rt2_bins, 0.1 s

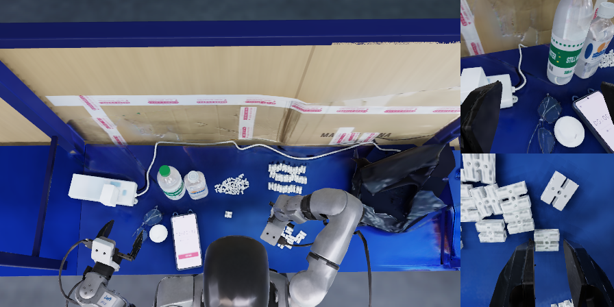R 207 -124 8, -1 0 -100, 50 87 -1, 23. L 158 295 160, 90 -31 -29, -32 -95 3, 80. Camera 21 23 1112, 34 0 -94, 0 -100 0

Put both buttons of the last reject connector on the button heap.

0 128 128 129 128 128 128 150 128 128 128 128 128 128 0
